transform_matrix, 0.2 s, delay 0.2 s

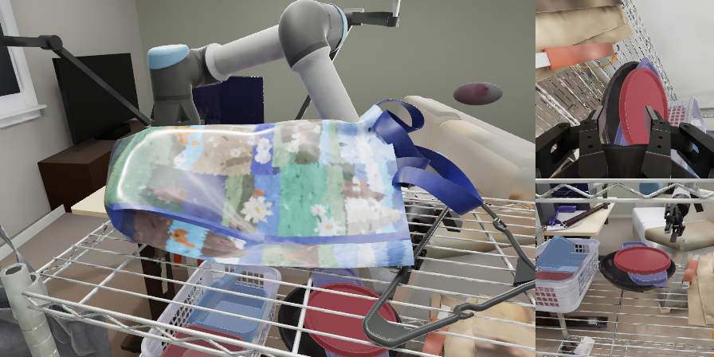R 648 -328 114, -31 -76 -57, -54 -36 76, 44. Camera 486 -923 559, -19 90 -39, 98 20 0
matrix: 0.787 -0.535 -0.307 0.648 -0.541 -0.359 -0.761 -0.328 0.297 0.765 -0.572 0.114; gripper: 0.044

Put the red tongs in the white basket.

matrix: 0.430 -0.866 -0.256 0.694 -0.544 -0.022 -0.839 -0.328 0.721 0.499 -0.481 0.114; gripper: 0.047
